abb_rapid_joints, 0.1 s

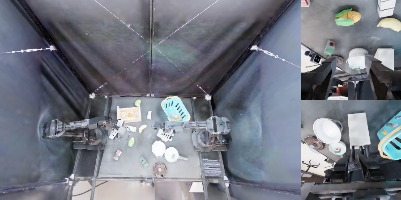R joints -4 1 13 3 84 24, -1 -153 161, -8 -17 -98, 89 -46 1, 20. L joints 16 -33 46 152 -54 -127, -3 195 196, -24 -52 -82, 91 -43 0, 45. Camera -231 10 1258, 44 -1 -90, 1 -100 1
T_ROB_R: MoveAbsJ [-4.0,1.5,13.5,3.4,84.1,23.6], vmax, fine, tool0;
T_ROB_R: g_MoveTo 20.5;
T_ROB_L: MoveAbsJ [15.7,-33.1,45.7,152.1,-53.8,-127.3], vmax, fine, tool0;
T_ROB_L: g_MoveTo 44.7;

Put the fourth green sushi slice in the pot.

T_ROB_R: MoveAbsJ [-4.1,0.8,9.9,3.5,87.5,23.7], vmax, fine, tool0;
T_ROB_R: g_MoveTo 21.0;
T_ROB_L: MoveAbsJ [15.6,-32.8,45.4,152.0,-53.7,-127.2], vmax, fine, tool0;
T_ROB_L: g_MoveTo 44.0;
